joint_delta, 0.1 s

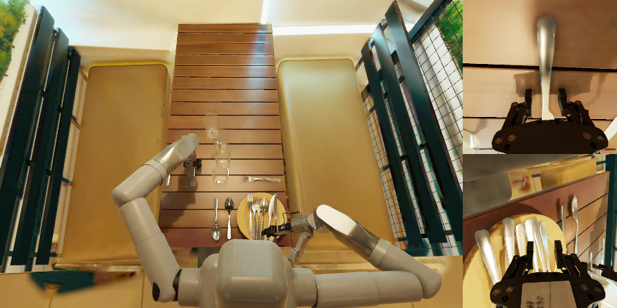R joints 95 84 -123 -132 -22 -43 27, 183 -105 102, -17 70 -70, 11 72 69, 26. L joints -96 30 126 -66 16 -48 -47, 497 244 12, 0 0 -100, -11 99 0, 33. Camera 68 54 1231, 39 0 -92, 4 -100 1

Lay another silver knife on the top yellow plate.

R500500500500500500500501 L504498501502500501500501
